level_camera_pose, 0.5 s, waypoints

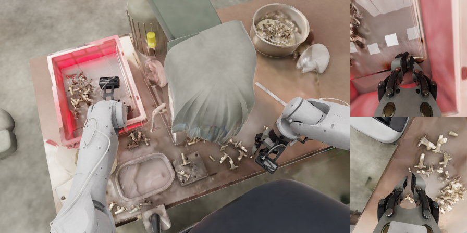R 303 891 232, -29 94 -20, -79 -11 61, 10. L -209 881 405, -6 86 51, 99 0 11, 3. Camera 937, 0 92 38, 100 0 0
R576723308471594480421489561010 L448720351494586551599500511003

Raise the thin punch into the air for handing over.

R576723308473595483422489562010 L448720351494586551599500511000
